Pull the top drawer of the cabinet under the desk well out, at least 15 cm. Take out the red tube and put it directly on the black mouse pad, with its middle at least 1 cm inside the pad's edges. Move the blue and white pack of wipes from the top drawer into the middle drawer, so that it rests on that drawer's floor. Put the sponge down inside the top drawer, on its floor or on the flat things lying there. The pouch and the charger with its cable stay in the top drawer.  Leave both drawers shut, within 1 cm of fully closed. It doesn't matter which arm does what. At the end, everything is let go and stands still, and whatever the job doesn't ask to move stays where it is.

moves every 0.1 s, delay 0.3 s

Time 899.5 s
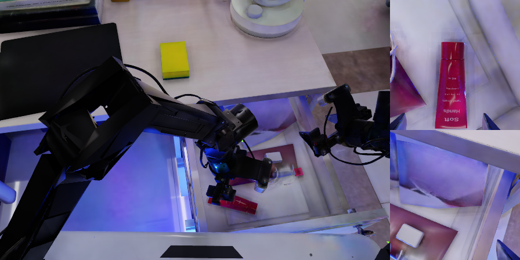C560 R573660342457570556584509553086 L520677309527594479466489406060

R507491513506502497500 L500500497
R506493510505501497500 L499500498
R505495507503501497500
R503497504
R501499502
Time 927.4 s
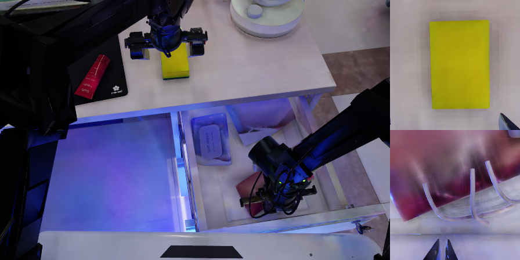C560 R546684298500600492599501511004 L487637378497594533600500508087

hold
R498502499498500500500
R496504497496500499500
R494504496495500499500
R494504495494500499500
R495504495494501499500
R495504495494501499500
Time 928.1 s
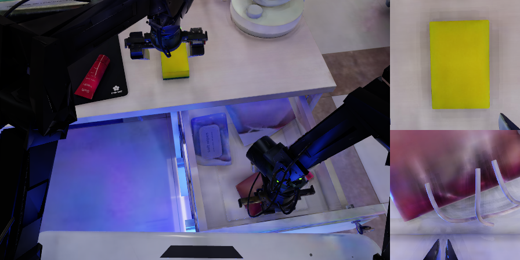C560 R545685297501599488599501512004 L487637378497594533600500508087

R495504495494501499500
R496503496496500499500
R496503496496500499500
R495503495495501499500
R495504495494501499500
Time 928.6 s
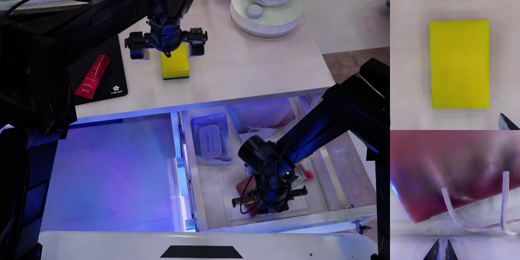C560 R542687296502598480599501512004 L487637378497594533600500508087

R495504495494501499500
R496504495494500499500
R495504494494500499500
R497503495495500499500
R498504496
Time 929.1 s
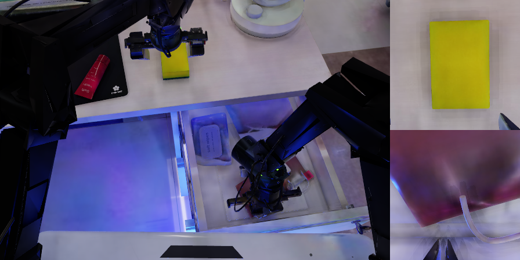C560 R539688295503596473599501511004 L487637378497594533600500508087

R499505497
R499506498
R499507499
R499507500
R499507500
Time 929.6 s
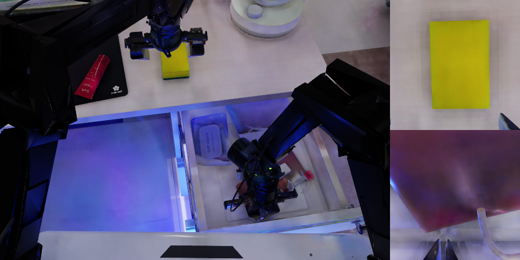C560 R539691294504595468599500512004 L487637378497594533600500508087

R498507500
R500500500
R500500500500500500500
R500500500
hold
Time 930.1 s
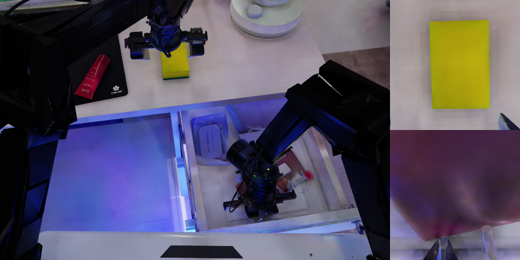C560 R539692294504594468599499512004 L487637378497594533600500508087

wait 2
R498499503502500500500
R497497505503501500500
R493498513506500501500
R489499519508500501500
R488499523509500501500
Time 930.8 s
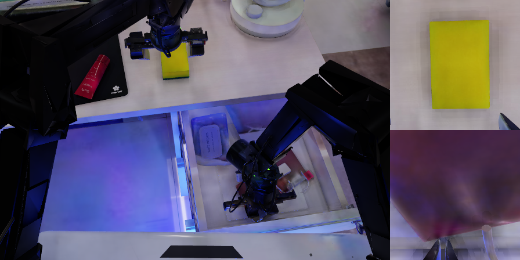C560 R538692294504595468599500511004 L487637378497594533600500508087

R486500527510500501500
R488500525510501501500
R490500523510501501500
R492500523510500501500
R492500525511500501500
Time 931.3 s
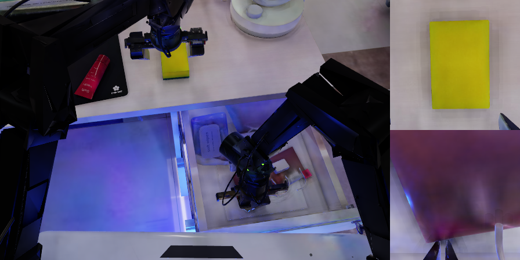C560 R533692302502597477599500511004 L487637378497594533600500508087

R492500526511500501500
R491500528512500501500
R494482520516497502500
R498463511520495503500
R498470506514496502500
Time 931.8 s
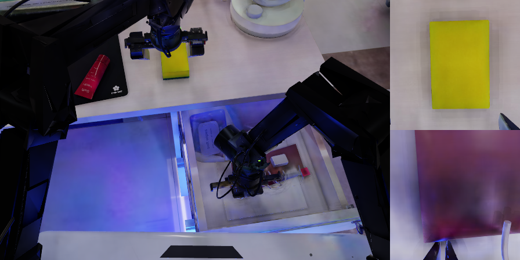C560 R530693311500600491599501512004 L487637378497594533600500508087

R498488507507498501500
R501498504
R501498503
R500498504
R500498504
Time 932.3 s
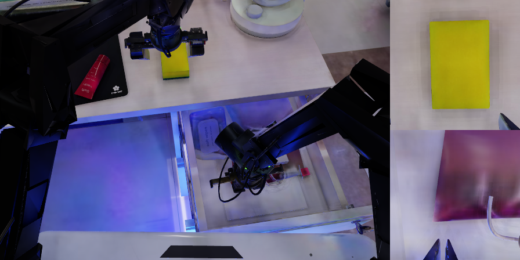C560 R530685313498600507599501516004 L487637378497594533600500508087

R499498504
R499498502
hold
hold
hold
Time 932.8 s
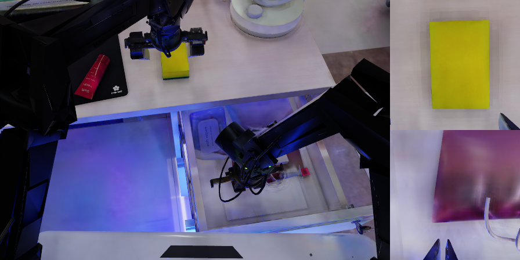C560 R530685313498600508599500516004 L487637378497594533600500508087

hold
R501513493494503499500
R502525486488506498500
R502526487489505498500
R501519493494503499500
R494510505
R489505510
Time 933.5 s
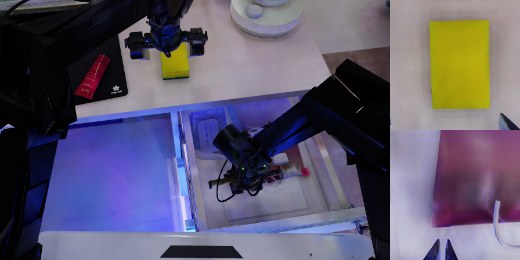C560 R529689312500600502599500514004 L487637378497594533600500508087

R492502507
R498502501
R505482499504498501500
R508463501510494502500
R506466509514490504500
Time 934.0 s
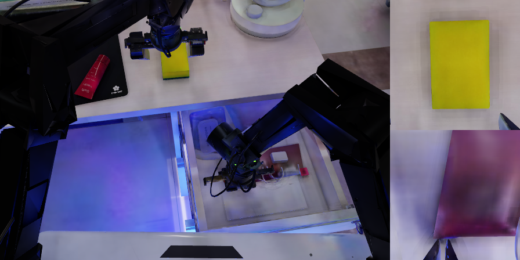C560 R526693315500600500599500512004 L487637378497594533600500508087

R504481512514487506500
R506491511513485505500
R505491515514484506500
R502491519515485507540
R500492520514485508540
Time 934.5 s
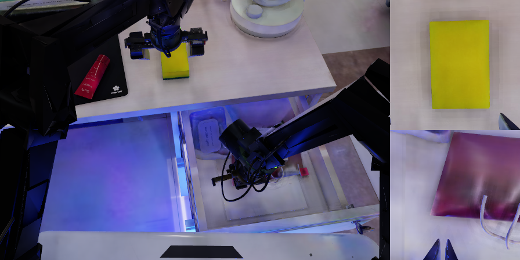C560 R531682316493598517596503527004 L487637378497594533600500508087

R497494520512487512536
R495495519510489516517
R494495519509490519506
R493496519509490519500
R493497519509489519500
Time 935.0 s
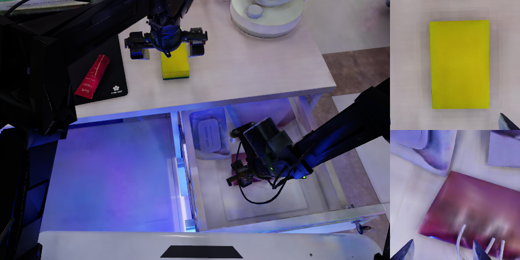C560 R534680325474591533589509546052 L487637378497594533600500508087

R492496520509489519500
R492496517508490519500
R492495515508491516500
R493495512507492513500
R494496507504494509500
